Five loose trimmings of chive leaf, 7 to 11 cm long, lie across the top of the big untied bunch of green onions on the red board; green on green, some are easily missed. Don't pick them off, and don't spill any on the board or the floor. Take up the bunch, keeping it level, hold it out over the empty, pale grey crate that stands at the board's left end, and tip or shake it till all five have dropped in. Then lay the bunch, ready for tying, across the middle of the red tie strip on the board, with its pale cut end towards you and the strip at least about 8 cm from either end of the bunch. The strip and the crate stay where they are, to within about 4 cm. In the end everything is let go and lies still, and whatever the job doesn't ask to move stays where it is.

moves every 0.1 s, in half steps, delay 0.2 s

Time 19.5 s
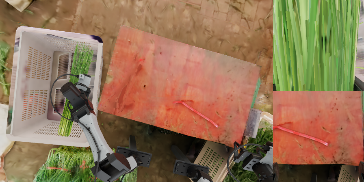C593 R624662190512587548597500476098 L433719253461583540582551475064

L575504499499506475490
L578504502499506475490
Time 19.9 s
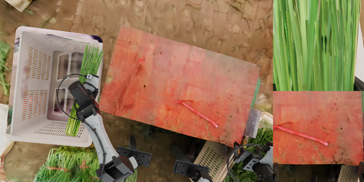C593 R624662190512587548597500476098 L444719253470587539586543471064

L578508496497506476490
L580508497497506476490
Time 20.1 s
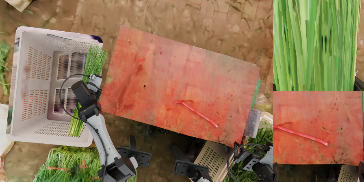C593 R624662190512587548597500476098 L450719252474589537587538469064

L586510494495504474490
L596512486492504471490
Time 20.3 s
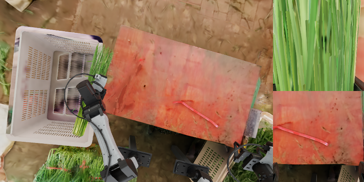C593 R624662190512587548597500476098 L456718252479590537588535467064

L579512493495504474490
L581512493495504474490
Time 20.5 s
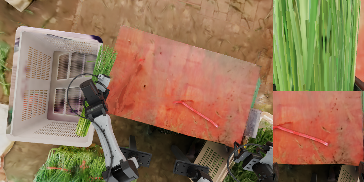C593 R624662190512587548597500476098 L461718252482592536589531465064

L586512489493504475490
L599514483490504474490
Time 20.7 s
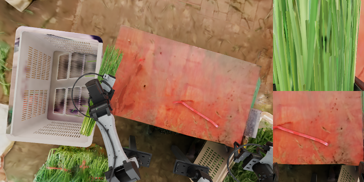C593 R624662190512587548597500476098 L468718252487593535589527463064

L582512488493504477490
L583512490493502477490
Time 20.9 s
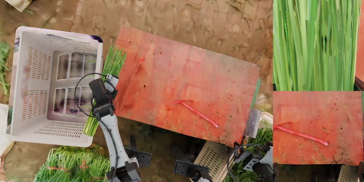C593 R624662190512587548597500476098 L473718251490594534589523462064

L585514485491502476490
L597516482489500476490
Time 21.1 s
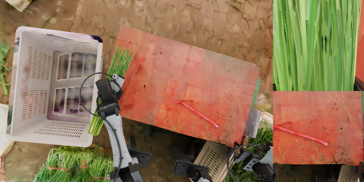C593 R624662190512587548597500476098 L479718252494594534589520460064

L581516485489502478490
L583514484489500478490
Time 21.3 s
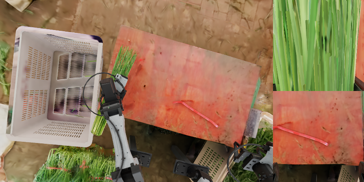C593 R624662190512587548597500476098 L485718251496594533590518459064

L586514481490500480490
L596514478490498480490
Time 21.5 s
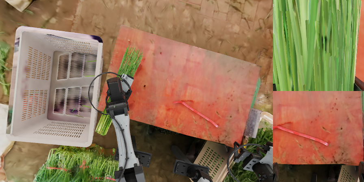C593 R624662190512587548597500476098 L491719251500595532589515457064

L578516481489500483490
L578516481489498483490
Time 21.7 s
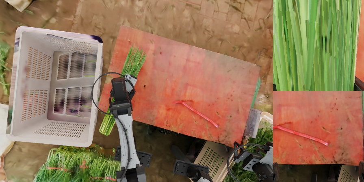C593 R624662190512587548597500476098 L497719251502595531589512457064

L582518480489498483490
L591518477487498485490
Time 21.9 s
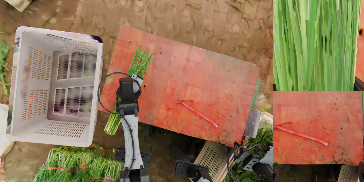C593 R624662190512587548597500476098 L504719251504595531589510456064

L573516479490498486490
L571516479490496486490
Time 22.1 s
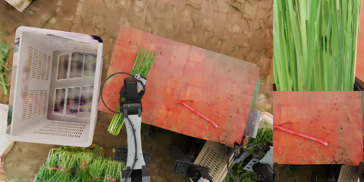C593 R624662190512587548597500476098 L509719250506595530589508455064

L575516480488494489490
L586516481491494490490
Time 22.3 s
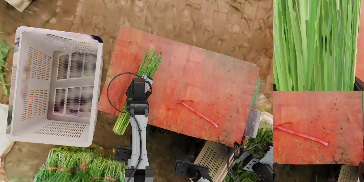C593 R624662190512587548597500476098 L516719249508595529588506454064

L570516484491496490490
L566518485490494493490
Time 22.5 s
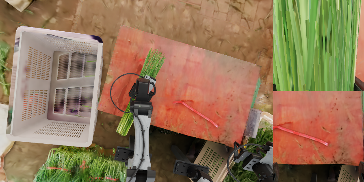C593 R624662190512587548597500476098 L521719249509595529589505454064

L568520484490494495490
L581520485490494495490
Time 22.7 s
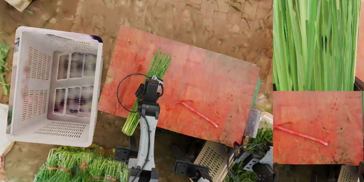C593 R624662190512587548597500476098 L528719248511595529588504453064

L566520489490496495490
L564522492490494495490
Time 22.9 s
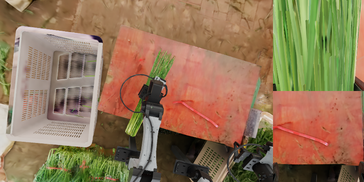C593 R624662190512587548597500476098 L533719247511595529589504454064

L570522496491492496490
L584524500491492498490
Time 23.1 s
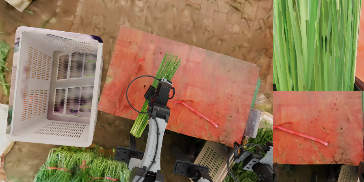C593 R624662190512587548597500476098 L540719245513595528588502453064

L567524501491494496490
L565526500489494497490
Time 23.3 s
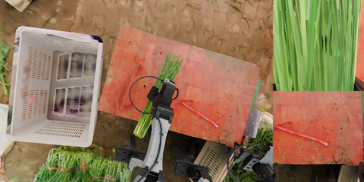C593 R624662190512587548597500476098 L545719245512595529588503454064

L567528501489492499490
L582528501490492501490
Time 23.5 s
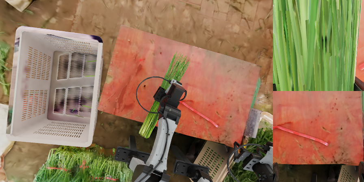C593 R624662190512587548597500476098 L552719244514595529588501453064

L565530495488494501490
L565530493488494501490
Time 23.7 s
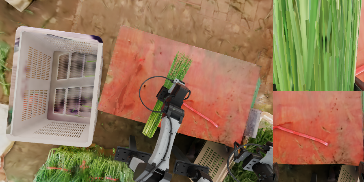C593 R624662190512587548597500476098 L557719245514595530589501454064

L565530495488494503490
L575532499490492503490
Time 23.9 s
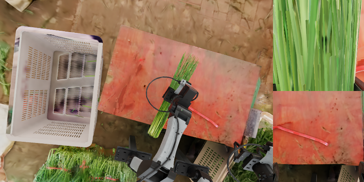C593 R624662190512587548597500476098 L564719244515595529588501453064

L562530497490494503490
L563532494490494503490
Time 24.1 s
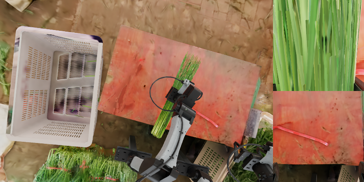C593 R624662190512587548597500476098 L569719244514595529589501453064

L565534495490494503490
L577534498491492505490
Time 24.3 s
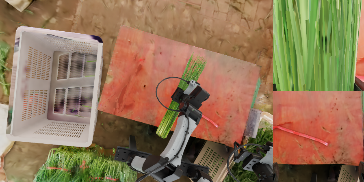C593 R624662190512587548597500476098 L575720243515595528588500453064

L558534493491494505490
L562536492491494505490
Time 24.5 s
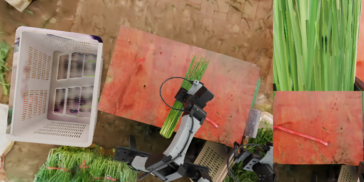C593 R624662190512587548597500476098 L580720243515595529589500454064

L565538495491494505490
L577540500493494504490
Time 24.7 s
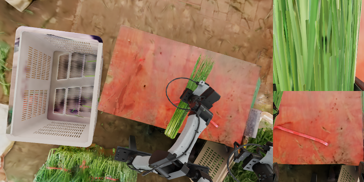C593 R624662190512587548597500476098 L587720242515595528588500453064

L557540496493494504490
L558544493491496505490
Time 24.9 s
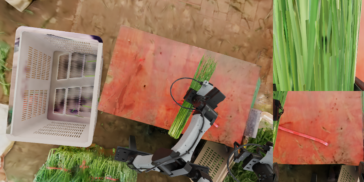C593 R624662190512587548597500476098 L592721243515595528589500454064

L563544494492494507490
L571548500493494506490
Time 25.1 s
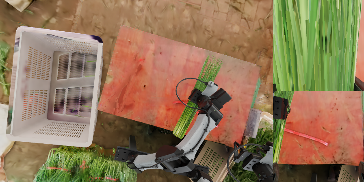C593 R624662190512587548597500476098 L598722242516595528588499453064

L555548494493494506490
L543554491493496506490
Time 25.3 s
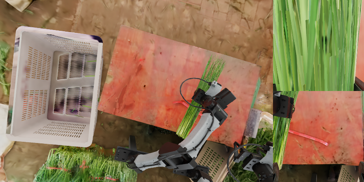C593 R624662190512587548597500476098 L604722242515595528589499454064

L530556495493494506490
L525558501493494506490
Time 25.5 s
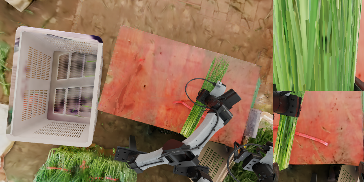C593 R624662190512587548597500476098 L609724241516595527588499453064

L520558498494494508490
L517556495494496508490
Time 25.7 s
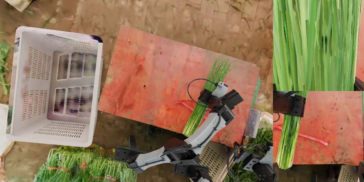C593 R624662190512587548597500476098 L612725241516595528589498454064

L513552494494498508490
L507544494494498508490
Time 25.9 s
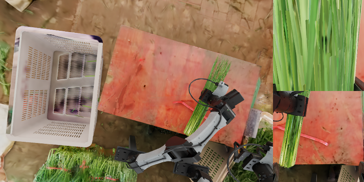C593 R624662190512587548597500476098 L614727242516595528589498455064

L501546496494498508490
L499548496494496508490
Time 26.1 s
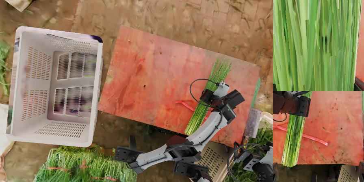C593 R624662190512587548597500476098 L616728241516595528589499454064

L499554496494496508490
L499558496494498508490
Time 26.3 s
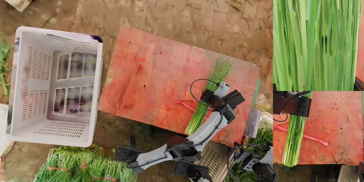C593 R624662190512587548597500476098 L616729241516595528589499454064

L499552496493498506490
L496548495492498509490
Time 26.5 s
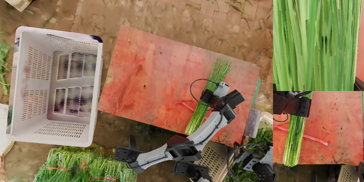C593 R624662190512587548597500476098 L616730241515595528589499455064

L493548492492498509490
L493548492492498509490
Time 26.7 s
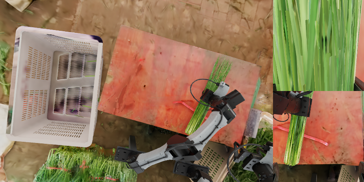C593 R624662190512587548597500476098 L617730242516595528589498455064

L493546492492498509490
L493546492492498509490
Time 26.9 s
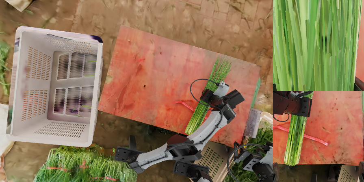C593 R624662190512587548597500476098 L617730242516595528589499455064

L494540493493498506490
L496526495495500506490
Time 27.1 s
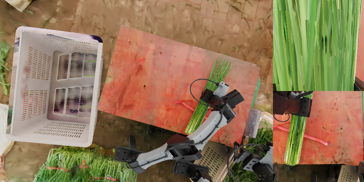C593 R624662190512587548597500476098 L617732241515595527589499455064

L499514496
L499510498
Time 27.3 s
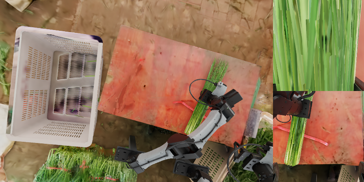C593 R624662190512587548597500476098 L616735241513596526590500456064

L499508498
L499506498
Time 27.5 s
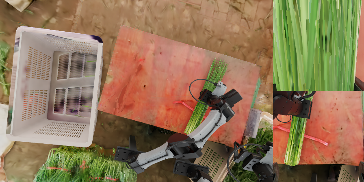C593 R624662190512587548597500476098 L616735241513596526590500456064

L499506498
L499504498
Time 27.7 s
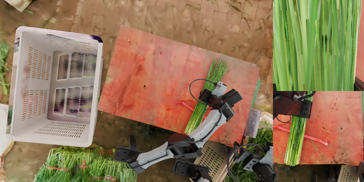C593 R624662190512587548597500476098 L616735241513596526590500456064

L499504498
L499504498
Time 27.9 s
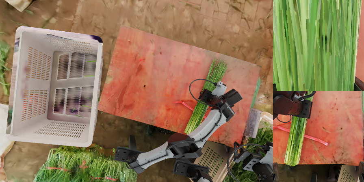C593 R624662190512587548597500476098 L616736241512596525590500456064

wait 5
L499502498500500500535
L499500498500500500535
L499502496499500498520
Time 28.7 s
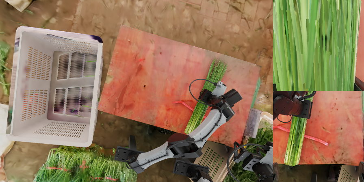C593 R624662190512587548597500476098 L616736241512596526590501456071

hold
L493502498
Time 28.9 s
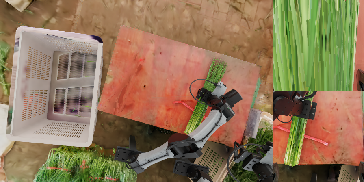C593 R624662190512587548597500476098 L617736241512596526589501455097

L493496498
L493480496
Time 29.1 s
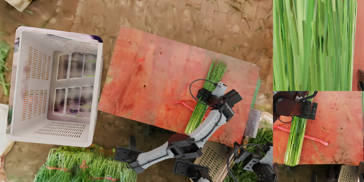C593 R624662190512587548597500476098 L617737241513596526589500455097

L491466492
L491428482503500497500
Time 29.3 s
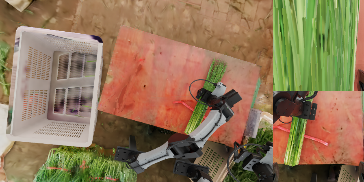C593 R624662190512587548597500476098 L616737240512596526589501455097

L488394472507500494500
L485372465514498490500
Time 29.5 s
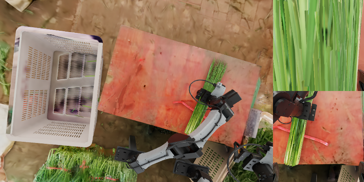C593 R624662190512587548597500476098 L615736239511596525589501455097

L484368459517498489500
L486400467518498491500
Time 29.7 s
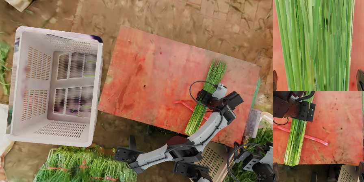C593 R624662190512587548597500476098 L614729237512596526589501455097

L488432481515496494500
L490472493510496497500
